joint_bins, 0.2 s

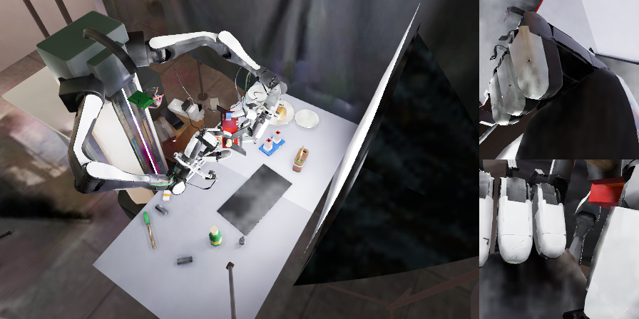R joints -39 -70 63 -25 90 -106, 436 -9 293, 54 81 -25, 22 -42 -88, 47, tips 32 106 74, 34 32 79, 22 74 4, 40 70 -7, 51 71 -24. L joints 17 -69 107 -54 78 39, 378 129 213, -35 -86 37, 20 -45 -87, 81, tips 30 -121 86, 32 -14 90, 20 -70 21, 33 -71 6, 48 -69 -7. Camera 799 -554 1161, -28 49 -83, 87 50 0

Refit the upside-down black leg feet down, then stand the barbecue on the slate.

128 128 129 127 128 130 3 129 122 127 129 134 127 128 128 128 128 128 128 128 128 128 128 128 128 128 128 128 94 128 128 128 128 128 128 128 128 128 128 128 128 128 128 128
